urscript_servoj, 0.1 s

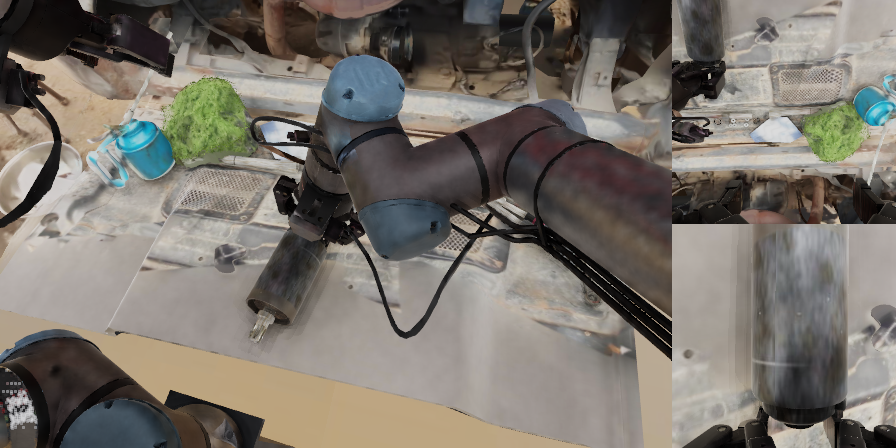R joints 125 -73 106 -129 -70 44, 346 207 130, -12 32 -94, 15 94 30, 45. L joints 72 -126 112 -102 -81 -15, 377 366 423, 46 1 -89, 1 100 2, 87. Camera 75 3 765, 41 24 -88, 27 -95 -13
servoj([2.1879, -1.2684, 1.8495, -2.2450, -1.2290, 0.7723]) # right
rq_move(124) # right
servoj([1.2571, -2.1934, 1.9617, -1.7874, -1.4112, -0.2620]) # left
rq_move(1) # left

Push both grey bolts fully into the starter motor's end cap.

servoj([2.1938, -1.2753, 1.8569, -2.2463, -1.2299, 0.7782]) # right
rq_move(123) # right
